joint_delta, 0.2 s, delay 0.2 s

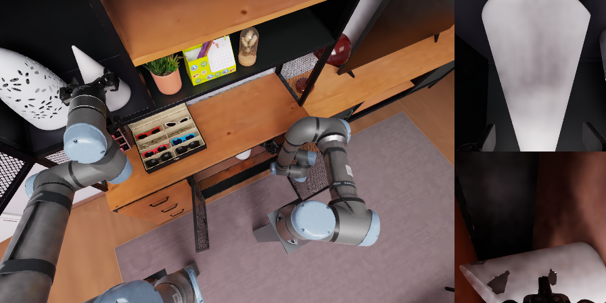R joints -123 -195 -85 57 156 58, 474 -474 -610, 75 60 -28, -30 -6 -95, 0. L joints -92 -93 -117 12 88 180, 641 131 132, 95 -7 -31, 8 100 0, 87. Camera 53 -28 644, 35 -17 -92, -44 -90 0

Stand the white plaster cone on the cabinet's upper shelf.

R500500500500500500501 L498472520508502499501
